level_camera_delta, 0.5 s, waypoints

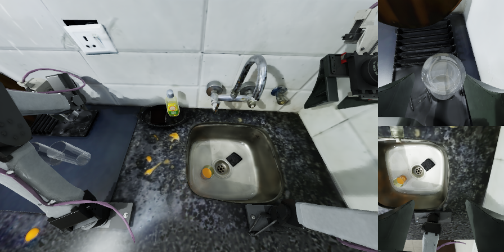R 361 247 216, 1 90 43, 100 0 -2, 87. L -615 462 364, -94 31 12, 14 1 99, 81. Camera 543, 0 86 51, 100 0 0

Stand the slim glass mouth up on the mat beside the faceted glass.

R500500500500500500500 L497513509499502499499
